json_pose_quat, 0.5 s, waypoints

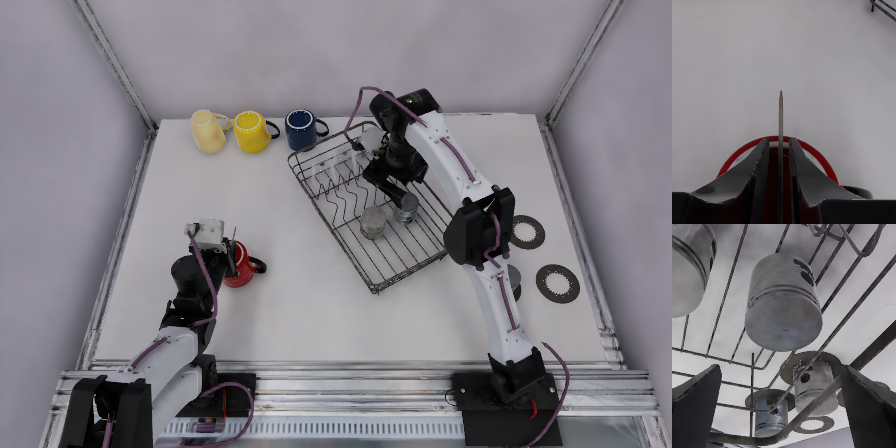R 409 -126 134, 7 3 -100, 80 -60 3, 76. L 298 272 104, 97 -11 -22, -11 -99 0, 11. Camera -156 7 954, 51 3 -86, 0 -100 -3
{"right": {"position": [0.409, -0.126, 0.134], "rotation": [0.000, -0.892, -0.450, -0.038], "gripper": 0.076}, "left": {"position": [0.298, 0.272, 0.104], "rotation": [0.036, 0.780, -0.042, 0.623], "gripper": 0.011}}

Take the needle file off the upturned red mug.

{"right": {"position": [0.410, -0.125, 0.134], "rotation": [0.000, -0.890, -0.454, -0.038]}, "left": {"position": [0.297, 0.273, 0.136], "rotation": [0.012, 0.781, -0.071, 0.620], "gripper": 0.000}}
